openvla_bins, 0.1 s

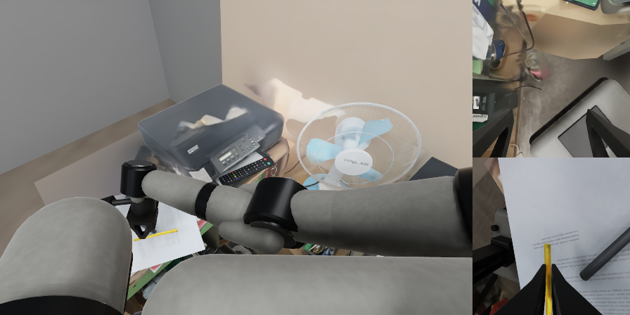R -248 204 619, -20 88 43, -17 -47 87, 5. L 42 311 753, 30 31 90, 76 49 -42, 65. Base. Camera 769, 2 -68 -73

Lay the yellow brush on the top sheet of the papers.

130 132 131 127 128 128 0 128 128 128 128 128 128 188 128 128 128
